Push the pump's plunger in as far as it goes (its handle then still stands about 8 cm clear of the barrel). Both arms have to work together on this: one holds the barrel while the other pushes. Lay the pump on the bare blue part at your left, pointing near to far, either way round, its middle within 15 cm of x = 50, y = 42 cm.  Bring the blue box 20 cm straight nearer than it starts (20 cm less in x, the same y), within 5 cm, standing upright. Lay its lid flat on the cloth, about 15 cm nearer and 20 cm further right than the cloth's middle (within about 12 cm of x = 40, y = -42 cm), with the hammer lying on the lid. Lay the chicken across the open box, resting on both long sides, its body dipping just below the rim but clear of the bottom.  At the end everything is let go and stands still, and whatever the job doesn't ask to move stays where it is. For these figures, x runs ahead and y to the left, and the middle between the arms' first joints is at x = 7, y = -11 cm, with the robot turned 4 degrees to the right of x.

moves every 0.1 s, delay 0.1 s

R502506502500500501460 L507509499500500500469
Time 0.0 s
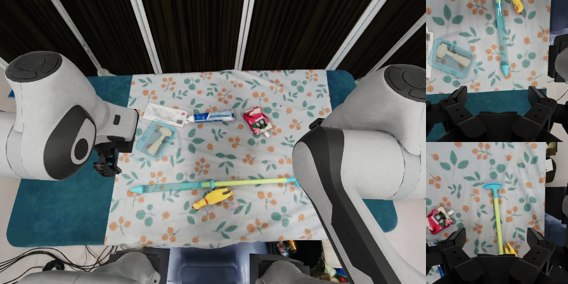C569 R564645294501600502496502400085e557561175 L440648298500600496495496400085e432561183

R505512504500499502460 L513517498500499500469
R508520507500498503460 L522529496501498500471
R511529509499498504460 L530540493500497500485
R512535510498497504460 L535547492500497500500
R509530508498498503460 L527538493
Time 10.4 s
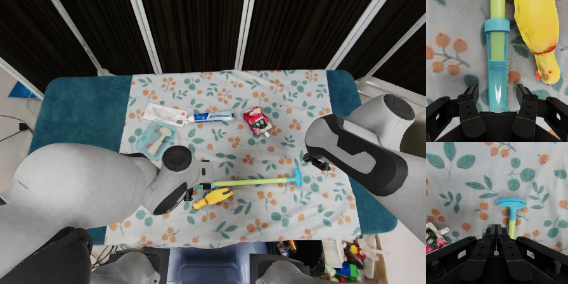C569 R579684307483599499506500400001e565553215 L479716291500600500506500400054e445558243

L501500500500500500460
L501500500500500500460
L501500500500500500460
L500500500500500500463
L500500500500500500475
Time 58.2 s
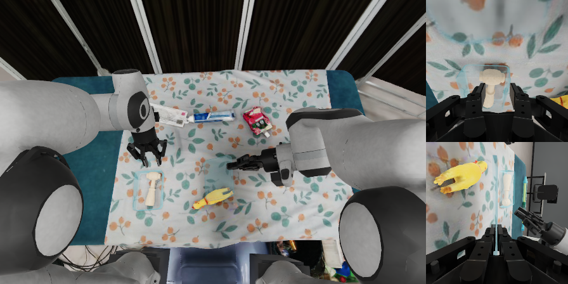C569 R517691303409542497458409499002e561561246 L446701306506587451599499510036e437561252

R547493494500496503497 L489493444527503505500
R547496494500496503497 L490493450525502505500
R547498494500496503497 L493493465518502505500
R548500494499496504497 L496493478512501504500
R548501494499496504497 L498494489507501503500
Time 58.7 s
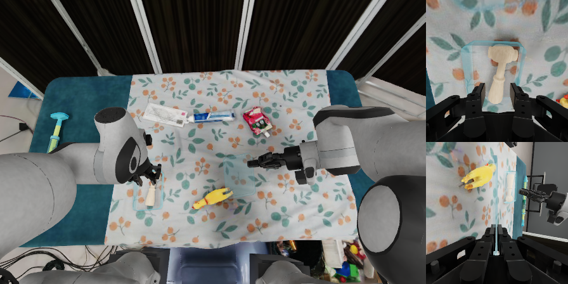C569 R534689304409542498458409498002e567562246 L443700290503596474600499509036e435553227

R548502494499495504497 L499496496505501503500
R548502494499495504497 L499498498504501503500
R548502494499495503497 L499499497504501503500
R548502494499495503497 L500499497503501502500
R548502493499495503497 L501498496
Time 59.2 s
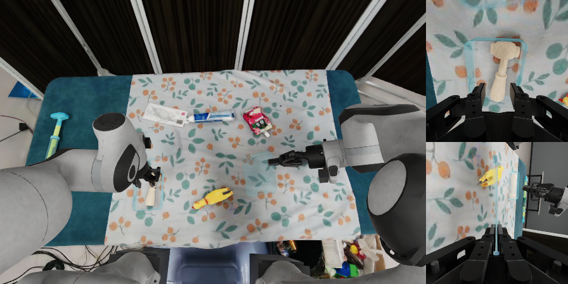C569 R552690306409541498459409498002e573565251 L443700289501597477600501509036e435553222

R547507492499495504497 L500497497
R547513492498495504497 L499497498
R534512491498495504497 L499498500
R531520490498495503497
R526523489498495503497
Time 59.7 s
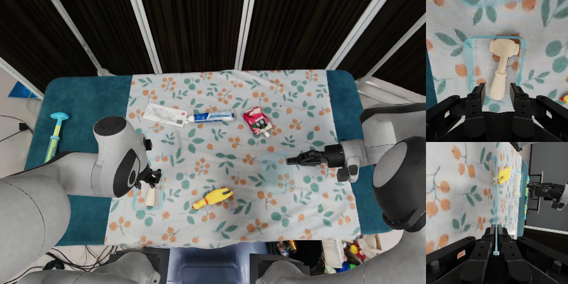C569 R568693308408540499460408498002e579571257 L443699288500598479600502508036e435553219

R523522488499494503497
R521520487499495503497
R519517487499495503497
R517513488499495503497
R514509488499495503497
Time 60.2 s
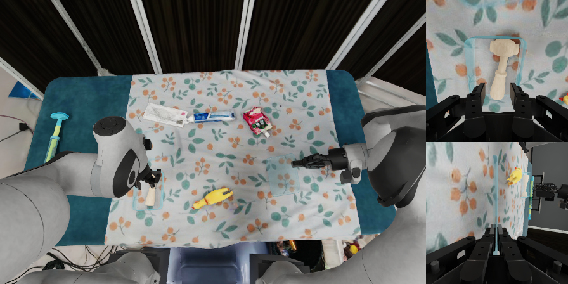C569 R575703308408540498460408498002e584578264 L443699288500598480600502508036e435553218

R512506488499495503497
R509505488499495503497
R506504487499495503497
R504505487499496503497
R503505487499496503497
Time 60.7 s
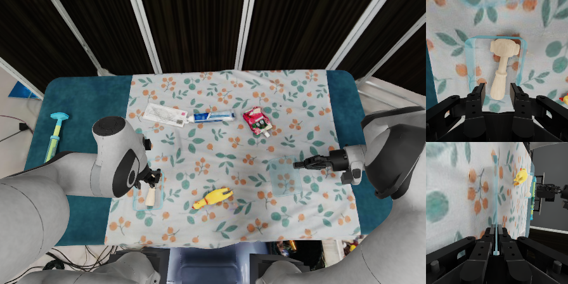C569 R577707308408540498460408498002e586582267 L443699288500598480600502508036e435553218

R503503488499496503497
R503501489499496503497
R503499489499496502497
R503499489499496502497
R503499489499496502497
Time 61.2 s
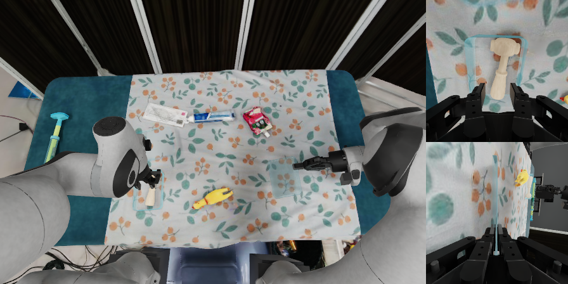C569 R578708308408539497461408498002e586583268 L443699288500598479600502508036e435553219

R503499489499496502497 L500499502
R502499490499497502497
R501498493
R500498496
R500498499
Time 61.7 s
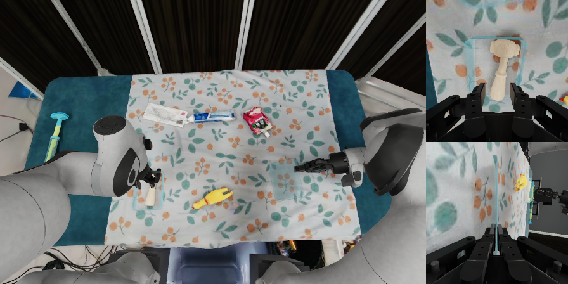C569 R578709305408538494462407498002e587584268 L443699288500598479600502508036e435553219

R499497501
R499498501
R499498501
hold
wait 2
R500499500500500500514 L502504508501506496500
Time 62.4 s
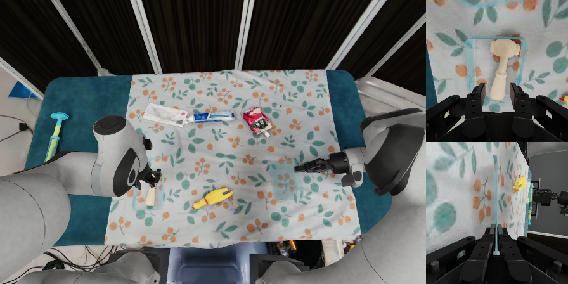C569 R578708305407537494463407498002e588584268 L443699288500598479600502508036e435553220

R500499500500500500513 L505508517501513493500
R504504500501500493513 L506517517501512493500
R509509501501500485500 L508526515501508494500
R517510501501500485500 L509530508500503496500
R520505500501500488500 L508529503500501497500
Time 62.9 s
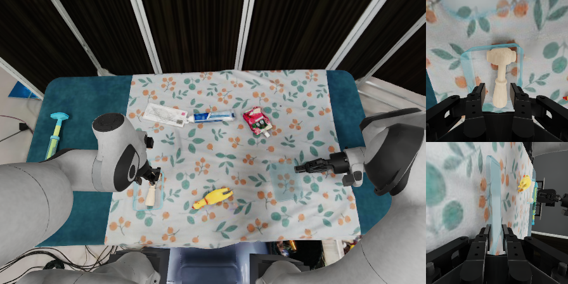C569 R580711305410542494458409497016e587584268 L443702292502598479600497496036e435553225

R524496499500501492500 L507525502
R528493499500501494500 L506520502
R533483501500501492500 L506516503502499498500
R536473502500501491500 L506514503502499498500
R530470502500502492500 L506511503502499498500
